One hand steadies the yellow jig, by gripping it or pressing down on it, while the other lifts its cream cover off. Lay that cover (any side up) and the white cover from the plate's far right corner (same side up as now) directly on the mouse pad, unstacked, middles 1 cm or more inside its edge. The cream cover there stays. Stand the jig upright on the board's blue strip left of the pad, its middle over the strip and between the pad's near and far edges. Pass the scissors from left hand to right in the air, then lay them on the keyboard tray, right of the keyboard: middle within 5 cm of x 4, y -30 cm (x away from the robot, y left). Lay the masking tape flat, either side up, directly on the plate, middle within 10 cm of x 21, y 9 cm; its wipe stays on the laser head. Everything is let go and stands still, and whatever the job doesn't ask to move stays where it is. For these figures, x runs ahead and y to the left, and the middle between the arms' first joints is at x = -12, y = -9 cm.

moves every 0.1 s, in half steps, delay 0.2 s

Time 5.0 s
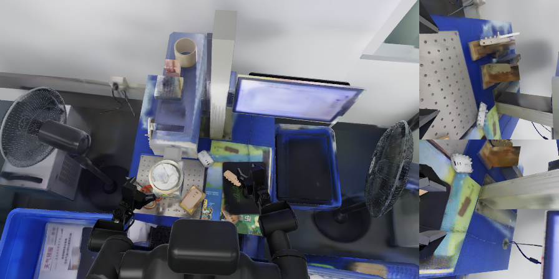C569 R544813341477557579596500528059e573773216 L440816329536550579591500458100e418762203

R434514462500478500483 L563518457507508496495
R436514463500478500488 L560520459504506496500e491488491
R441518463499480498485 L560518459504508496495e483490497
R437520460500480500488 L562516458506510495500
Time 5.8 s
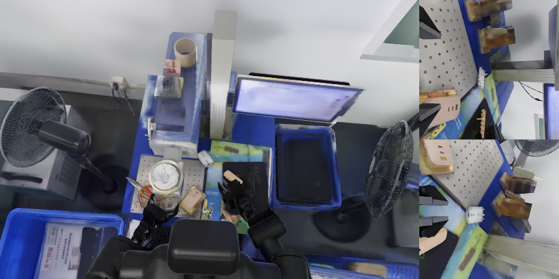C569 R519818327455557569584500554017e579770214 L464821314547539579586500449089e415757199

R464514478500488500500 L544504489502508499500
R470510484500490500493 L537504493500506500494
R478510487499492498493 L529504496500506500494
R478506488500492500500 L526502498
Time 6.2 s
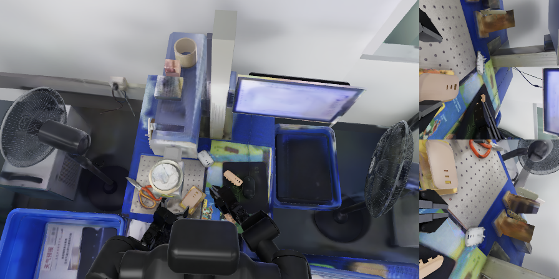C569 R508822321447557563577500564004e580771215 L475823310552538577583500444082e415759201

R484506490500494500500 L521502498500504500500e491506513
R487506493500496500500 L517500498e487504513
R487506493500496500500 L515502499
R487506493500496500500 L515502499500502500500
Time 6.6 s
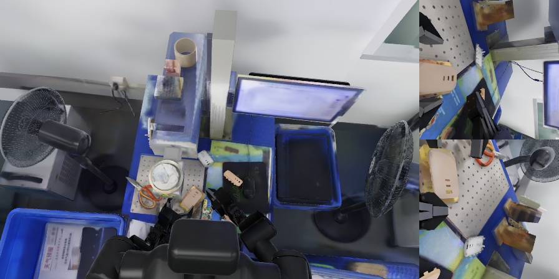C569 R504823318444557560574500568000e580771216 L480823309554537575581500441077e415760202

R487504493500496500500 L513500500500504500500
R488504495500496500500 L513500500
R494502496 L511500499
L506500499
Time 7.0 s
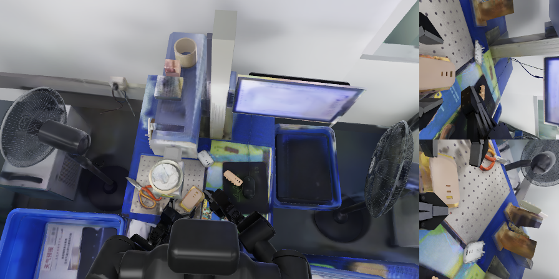C569 R501824317443557559572500570000e580771216 L483823309555538574580500440077e414761204

hold
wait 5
R499518507500502500500 L502508504500502500500
R500532513500506500500 L505512506
R502534513499506498500 L506512508500504500500
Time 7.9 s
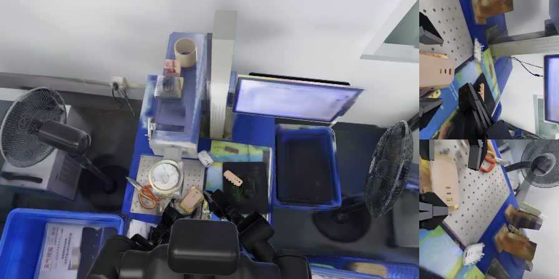C569 R501825317442557559571500570000e579771216 L484824309556538574580500439077e414761204

R501526506 L509514509
R500520504500504500500 L507516510500504500500
R500516504 L508514507499506498500e491510522
R499512503 L505508506e490508521
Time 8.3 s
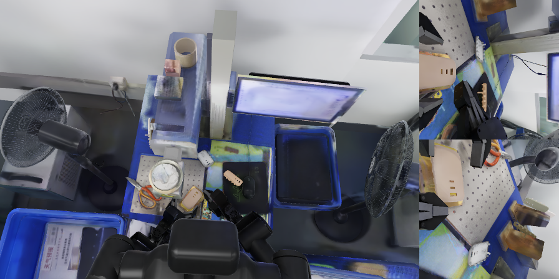C569 R501830319444557560573500568000e577772217 L485827311557538573578500438077e415763207

R501512502 L503508505
R498512501 L504510504
R498514501 L503510505
R498512501 L504508504
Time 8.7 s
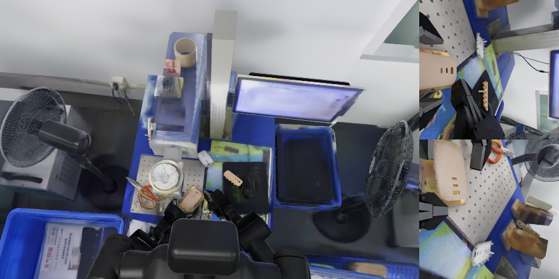C569 R501833319445557561574500567000e576773218 L486829312559538571577500436077e414765210

R501508502 L504506503
R502506499
R502506499
R502506499
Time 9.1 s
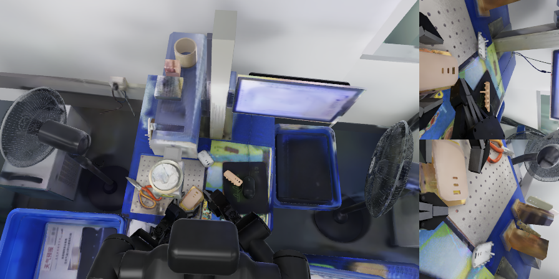C569 R501834319445557561574500567000e576773218 L486830313559538571577500436077e415766211

R504506498
R503506496
R503506496
R502506499
R502506499
R503506496 L500500500500500500486
R503506496 L500500500500500500486
R503506496 L500500500500500500460
R503506496 L500500500500500500460
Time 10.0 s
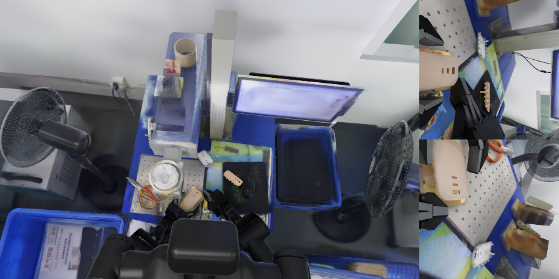C569 R501834320445557561574500567000e575773218 L487830313559538571577500436069e415766211

R503506496 L500500500500500500460
R503506496 L500500500500500500460
R503506496 L500500500500500500460
R503506496 L500500500500500500460
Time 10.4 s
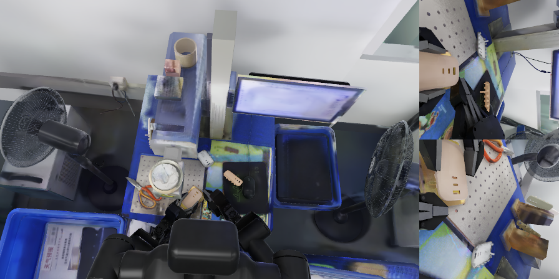C569 R501834320445557561574500567000e575773218 L487830313559538571577500436052e415766211

R503506496 L500480500
R503506496 L500458500
R503506496 L484452504503504501490
R503506496 L469460505503506501490
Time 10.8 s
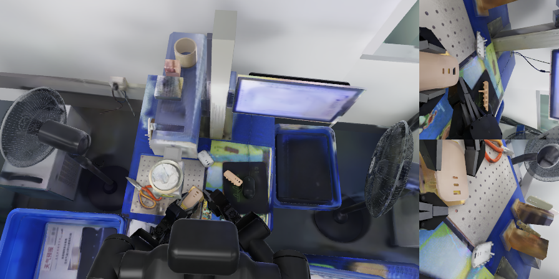C569 R501834320445557561574500567000e575773218 L487828313559538571577499436052e414765210

R503506496 L445478507501512502490
R503506496 L432490507500516500490
R503506496 L434496511501514502490
R503476496 L437498509499514503490
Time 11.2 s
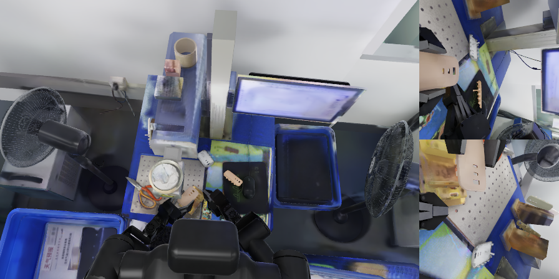C569 R501834320445557561574500567000e576773218 L481821313565537567572499431052e407761210

R503448496 L434496511501514502490
R476448488499492498540 L453500508502508504490
R456470480498486496540 L479502504
R451484478498484496540 L497500499
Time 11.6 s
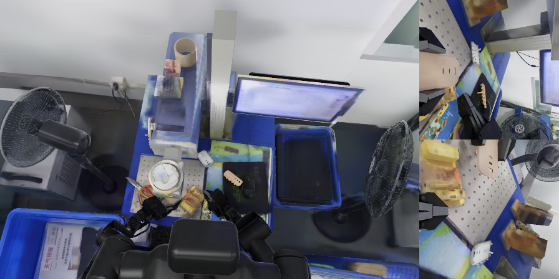C569 R501830318445559559574500568004e576773217 L469820315571537560565500424052e399758214

R465486489499488498530
R470488490500492500540
R473492491500492500540
R475494490500492500540
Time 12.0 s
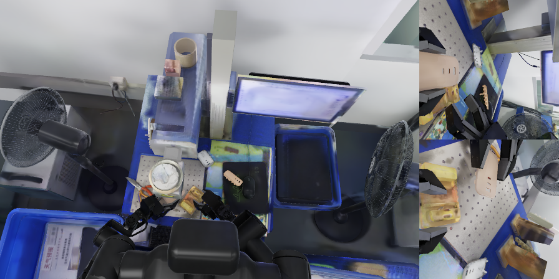C569 R494828314442562553567500574057e576773220 L468820315571537560565500424052e398758215

R480494497500494500527
R482496496500496500514
R485494496500496500500
R485496496
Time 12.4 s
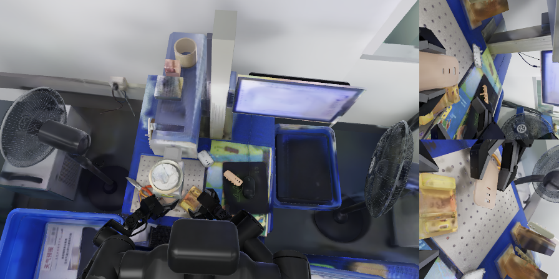C569 R490829312441564549564500577104e575774221 L468820315571537560564500424052e398757215

R485494496500496500500
R487494497
R492492502
R493492504
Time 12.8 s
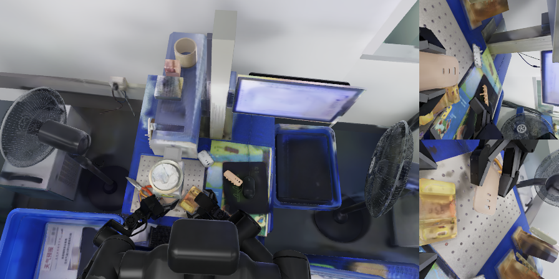C569 R488829310440565547562500578107e575774222 L468820315571537560564500424052e398757215

R495492503
R496492502
R496494502
R496494502
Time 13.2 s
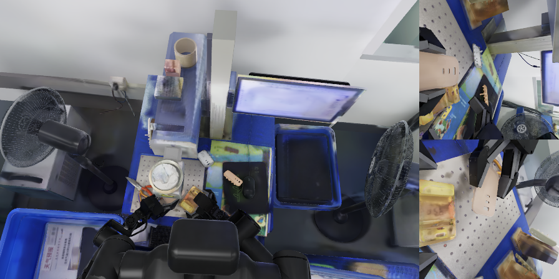C569 R487829310440565547562500578107e574774223 L468820315571537560564500424052e398757215

R496494502
R498496501
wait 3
R492514506
R484526513
R488522508
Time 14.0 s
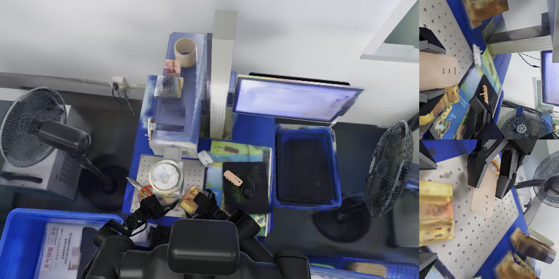C569 R486829311440564547562500579107e574774223 L468820315571537560564500424052e398757215

R494520505
R495524507
R496526506
R497516504
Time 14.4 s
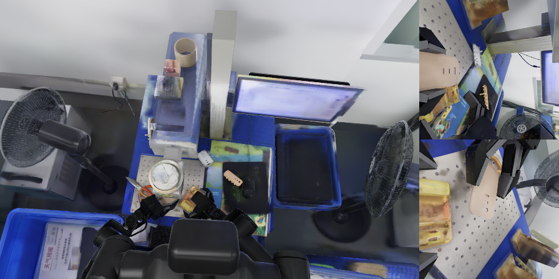C569 R484833312439564547562500579107e572775225 L468820315571537560564500424052e398757215

R499508503500500500460
R499502503500500500460e507500510
R500502500500500500460e509500509
R502502499500498500460
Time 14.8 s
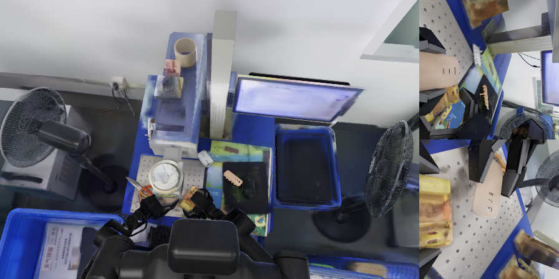C569 R483835313440564547562500579097e571776226 L468820315571537560564500424052e398757215

R502502499500500500460
R502502499499500498460
R502488499
R500474500
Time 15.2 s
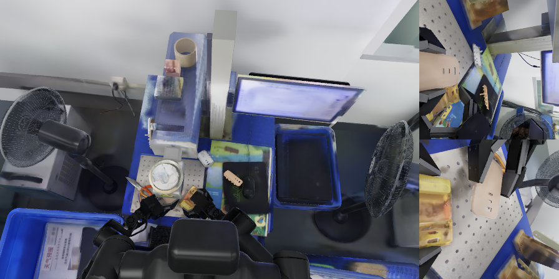C569 R483835313439564547562500579095e572776226 L468820315571537560564500424052e398757215

R498476501
R496484502
R498496501
R499494503
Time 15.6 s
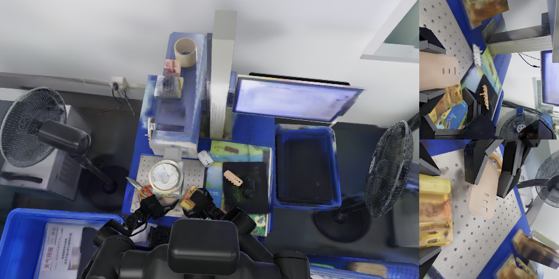C569 R484833313440565547562500579095e572775227 L468820315571537560564500424052e398757215

R499494503
R498494501
R498496501
hold
hold
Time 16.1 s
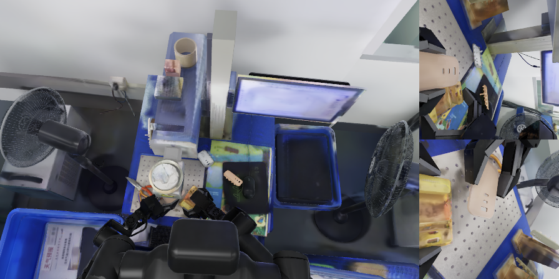C569 R484832313440565547562500579095e573775227 L468820315571537560564500424052e398757215

R512496501501488502490
R522494500501478502490
R538494505502470499490
R538492503502466499490
R546496506503466496490
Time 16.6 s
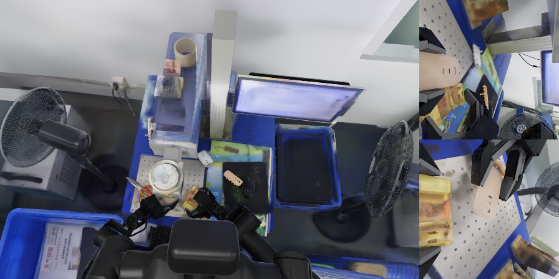C569 R486832312434564539552501585095e578774230 L468820315571537560564500424052e398757215

R547498503501466497490
R551502503501464497490
R552506505502468499490
R538508505501480497490
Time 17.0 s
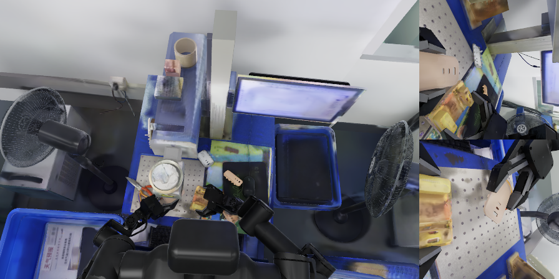C569 R494830311426564521528501596095e589769238 L468820315571537560564500424052e398757215

R530510503499486498490
R524506499500484500490
R530508503499486498490
R522506504501490497490
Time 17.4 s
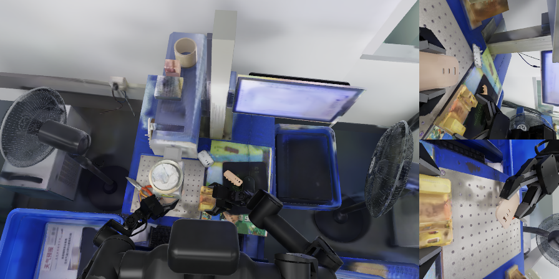C569 R501831311424564510513500599095e594766243 L468820315571537560564500424052e398757215

R513510503
R506514499
R504518498
R503518501498498501490
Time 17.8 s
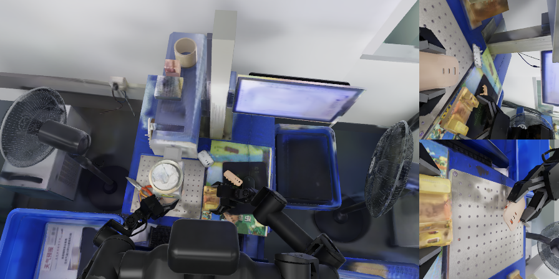C569 R505832312424564506507499600095e596765245 L468820315571537560564500424052e398757215

R501516502
R501508502
hold
hold
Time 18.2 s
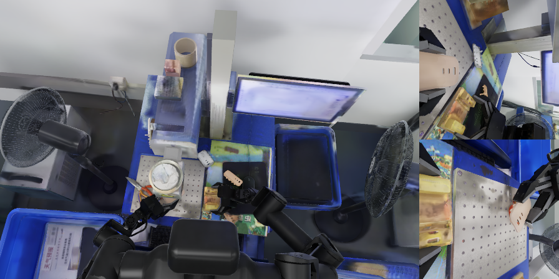C569 R505835312423564504506500600095e595765245 L468820315571537560564500424052e398757215

hold
R500502500500500500514
R500502500500500500512
R500502500500500500510
R502502499
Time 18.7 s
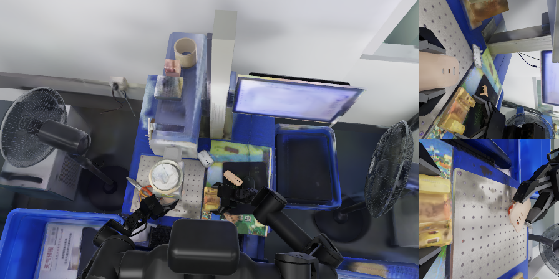C569 R505835312423564504506500600099e594765245 L468820315571537560564500424052e398757215

hold
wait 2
R518476500
R535452498
R534454501502502499500
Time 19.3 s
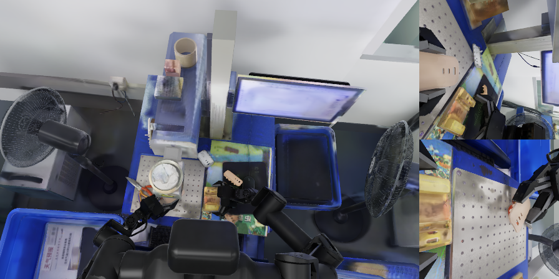C569 R505835312423564504506500600106e595765245 L468820315571537560564500424052e398757215

R535468507500516500500 L526502485
R540472513501528502500 L551502468
R536482509501522502500 L550500466
R528488506501520502500 L551500468
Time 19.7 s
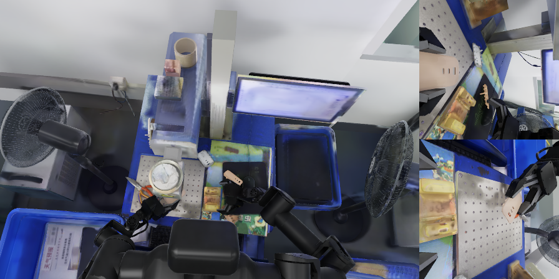C569 R513826313424564511514500599106e601761242 L470821314570538560565501424052e399758214

R530490510501524502500 L559502466
R533490508501524502500 L570502460499502498490
R520496503500514500500 L544500476
R521494505500514500494 L548498485497504499490
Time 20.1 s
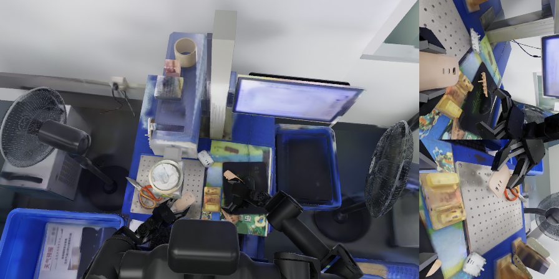C569 R519824316426563524530499595106e605758235 L481821307571538560564501423052e403759211

R528490511501522502494 L563500486496508502490
R535490511501526502500 L578496485498508501490
R520496503500514500500 L548496493
R518494504500514500500 L550496502498508501490
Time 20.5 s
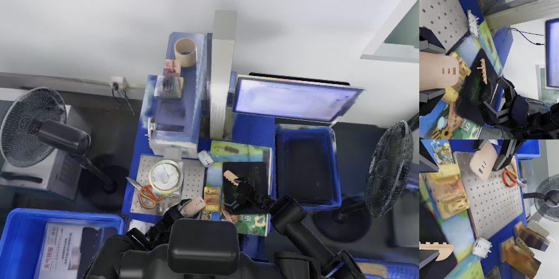C569 R524822318430562535544498590101e606757231 L491822303572540556561500421052e406761210

R528490511501522502500 L563498509497512504490
R532490511501526502500 L580490511499514503490
R521496505500514500500 L551492508499508503490
R518494504501514502500 L552492510498508501490
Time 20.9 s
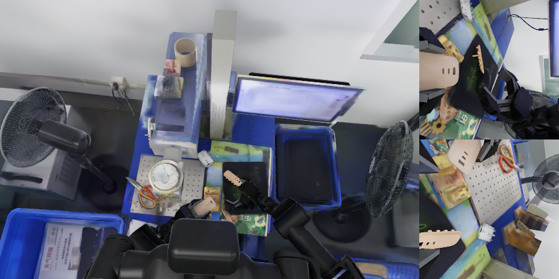C569 R529821320435561545556498583100e607756227 L503822303575543551556500417052e411765214

R528490511501522502500 L566498511497512504490
R532490511499526503500 L580494516497514504490
R519494506501514502500 L550496510499510503490
R519494506501516502495 L549504509498508505490
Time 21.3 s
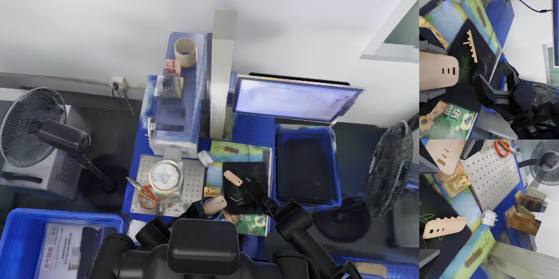C569 R535819322442561554567498574100e607755223 L514822305577547544550500413052e416770219

R528490511501522502495 L560518508493510513490
R530488511501524502500 L577510510492512511490
R539488514501530502500e478510466 L564524510492506515490
R539488514502532504500e473512464 L547536505492502520490e541518555
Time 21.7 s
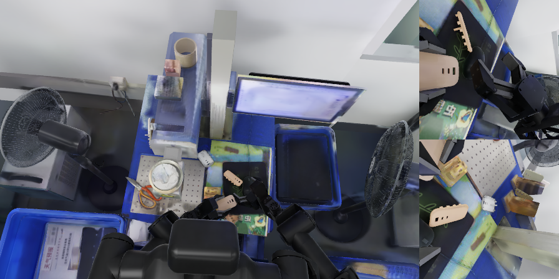C569 R540818324450560562577498564096e605755219 L525825306576554537544500410052e424775227

R527490509502524504500 L532526502494502514490e522512547
R527492509501522502500 L519518502499504507490
R530490510501522502500 L510520502
R525490510501520502500 L506520499
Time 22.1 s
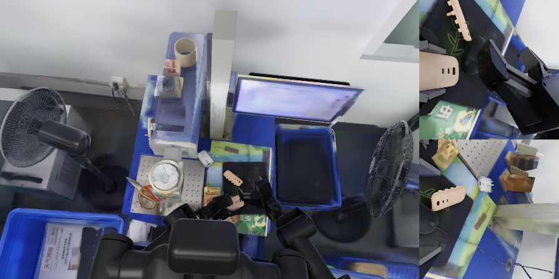C569 R547816327462558572588499547096e601757213 L532831307570563533542500409052e431778236

R519494506501516502500 L504514500
R514494506501512502494 L504506500e491500522
R513496504500510500494 L505500502e489500526
R513494504500510500500
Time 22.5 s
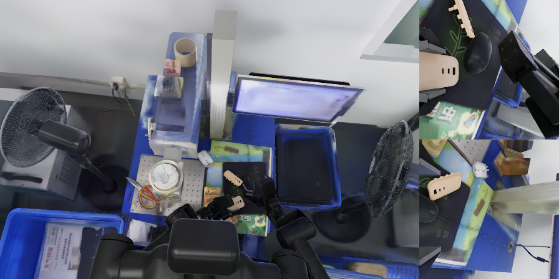C569 R552814329471558577593499536095e598759211 L533834307570564532542500409052e431778237

R511494504499510503500
R512494505501510502500
R513494504501510502500
R507498501 Le492500515
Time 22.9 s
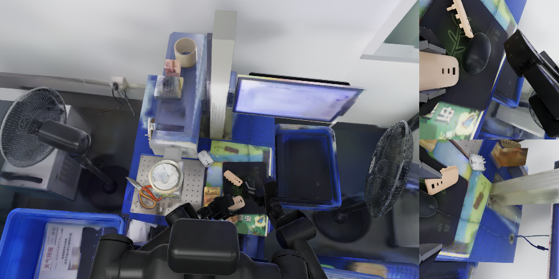C569 R554813330476558578596500530090e597760210 L533834307570564532542500409052e430778240

Le492500515
hold
hold
hold
